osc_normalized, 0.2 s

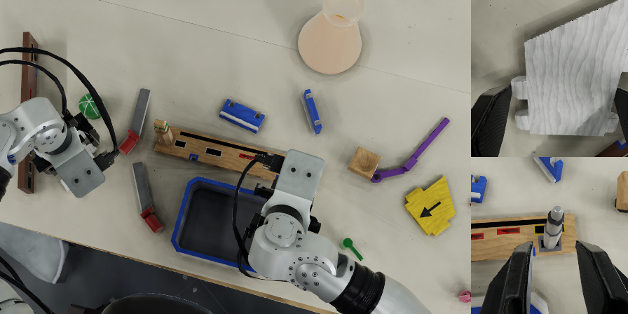R 301 -88 81, 70 -9 -71, -12 -99 1, 27. L 283 252 12, 0 1 -100, -76 65 1, 65. Camera 102 -44 918, 25 6 -97, 22 -98 0

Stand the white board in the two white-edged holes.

[0.000, 0.000, 0.000, 0.000, 0.000, 0.000, 0.35, 0.006, 0.000, 0.012, 0.003, -0.012, 0.002, 0.42]
